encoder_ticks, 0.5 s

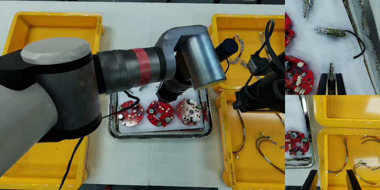R joints -31 -74 34 -128 -59 80 -35, 238 -271 138, -1 0 -100, 4 -100 0, 47. L joints -80 1 -70 -51 46 84 -53, 314 -57 44, 5 18 -98, 94 -33 -1, 13. Camera 125 11 589, 29 1 -96, 2 -100 -1
1691,1211,2437,593,1377,2960,1650,47,1140,2057,1253,1464,2573,3001,1450,13

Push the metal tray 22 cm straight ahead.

1691,1211,2437,593,1377,2960,1650,48,1066,2055,1057,1517,2743,2877,1411,26
